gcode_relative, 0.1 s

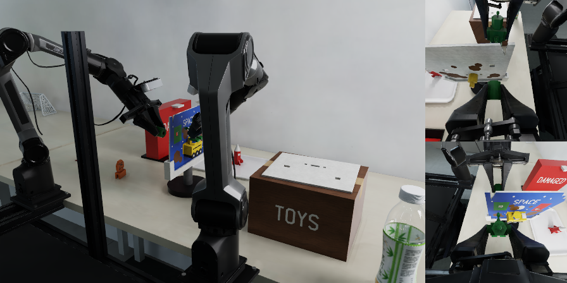R 240 -78 221, 1 72 -70, 100 6 7, 44. L 232 56 204, 12 -69 -71, -99 -9 -7, 26. Camera -507 -614 491, 79 52 -31, 55 -84 0

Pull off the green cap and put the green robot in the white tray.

T1 G91 G1 X13.0 Y-7.1 Z-1.8 A-0.1 B0.3 C-2.0 S0.0
T2 G91 G1 X-0.8 Y0.6 Z-2.2 A1.7 B-2.1 C0.6 S0.0
